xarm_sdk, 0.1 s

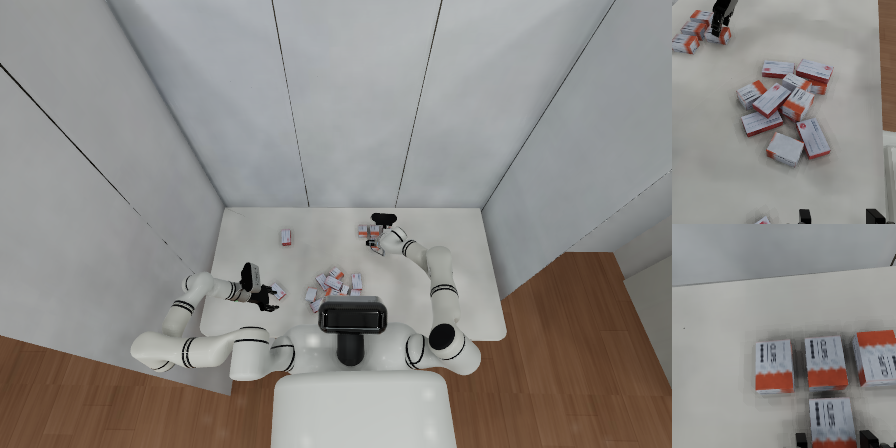R 516 -129 44, 40 11 -91, -1 -99 -12, 48. L 241 266 160, 11 -53 -84, -98 -21 0, 50. Camera -159 16 1396, 50 2 -87, -1 -100 -2
right.set_servo_cartesian([515.8, -128.8, 43.6, -172.4, -23.1, -3.7])
right.set_gripper_position(686)
left.set_servo_cartesian([240.8, 266.4, 159.9, -179.7, -32.8, -78.3])
left.set_gripper_position(708)

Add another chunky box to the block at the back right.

right.set_servo_cartesian([509.6, -130.9, 56.2, -172.3, -23.8, -0.5])
right.set_gripper_position(716)
left.set_servo_cartesian([240.7, 266.6, 159.8, -179.7, -32.9, -78.3])
left.set_gripper_position(722)
